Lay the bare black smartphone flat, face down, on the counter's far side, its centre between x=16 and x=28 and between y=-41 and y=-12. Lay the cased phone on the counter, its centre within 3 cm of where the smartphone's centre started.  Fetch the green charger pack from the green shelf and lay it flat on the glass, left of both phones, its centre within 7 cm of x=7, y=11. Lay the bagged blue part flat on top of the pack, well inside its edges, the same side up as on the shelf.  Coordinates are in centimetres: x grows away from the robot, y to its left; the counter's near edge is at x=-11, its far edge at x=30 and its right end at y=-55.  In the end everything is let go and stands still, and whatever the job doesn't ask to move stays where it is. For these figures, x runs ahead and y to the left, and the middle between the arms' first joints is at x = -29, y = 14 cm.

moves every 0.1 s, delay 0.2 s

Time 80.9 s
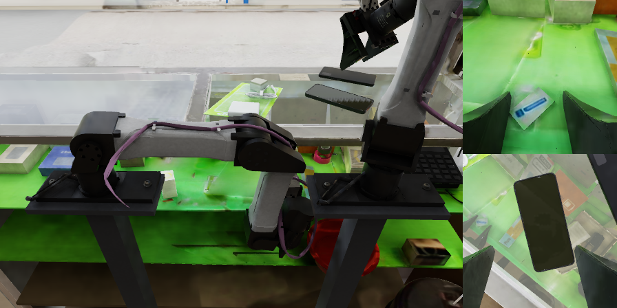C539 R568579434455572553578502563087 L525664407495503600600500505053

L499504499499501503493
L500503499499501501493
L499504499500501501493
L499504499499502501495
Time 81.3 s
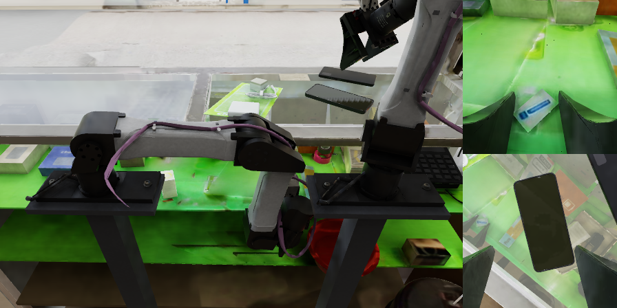C539 R568579434455572553578502563087 L525664408494503600600500506047

L499504499499502502495
L499503499499502501506
L499503499
L499503499
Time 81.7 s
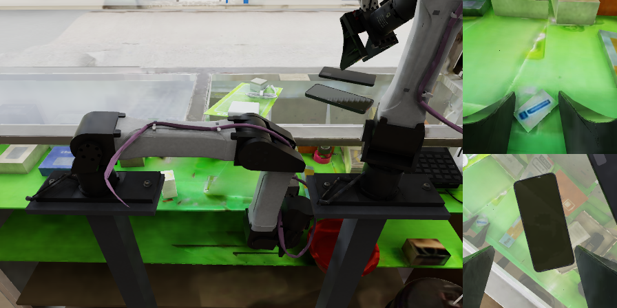C539 R568579434455572553578502563087 L525664408494503600600500506046

L499503499
L499503499
L499503499
L499503499
L499503500
L499503499
L499503499
L499503499
L499503499
L499503499
L498499500500501501509
L498495500
L496494499498503502500
L497493499497504501500
L498487498496505499500
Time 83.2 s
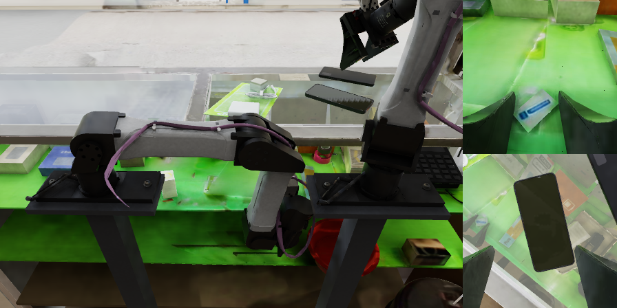C539 R568579434455572553578502563087 L524664408495503600600502504047

L499484498496506496500
L505485499497505493500
L512486501498503491500
L517486502499502491500
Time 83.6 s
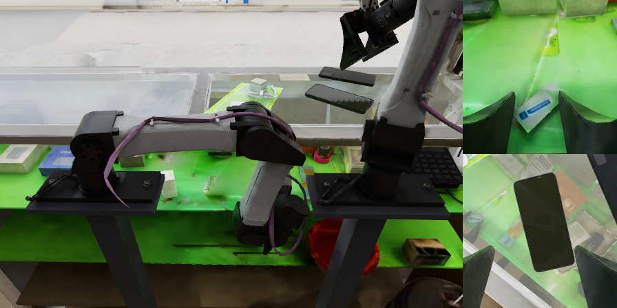C539 R568579434455572553578502563087 L518664406500508600599510500047

L517486502500501492500
L517486502500501492500
L517486502500501492500
L515486502501501493500
